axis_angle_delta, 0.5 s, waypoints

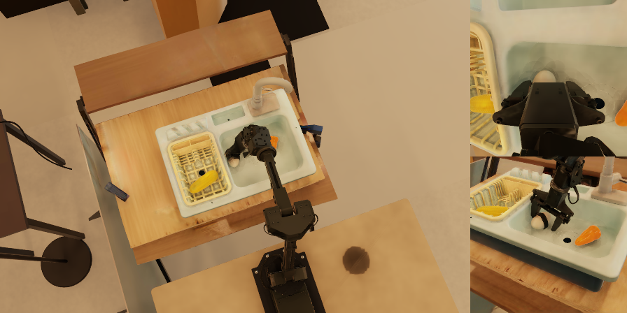R 351 23 47, 0 36 -93, 4 -93 -36, 49. Camera 42 129 1296, 24 -8 -97, -30 -95 0

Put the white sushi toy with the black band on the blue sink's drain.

position: 0.0 0.0 -0.3; rotation: 0.59 -0.79 -0.17 0.3; gripper: 0.6
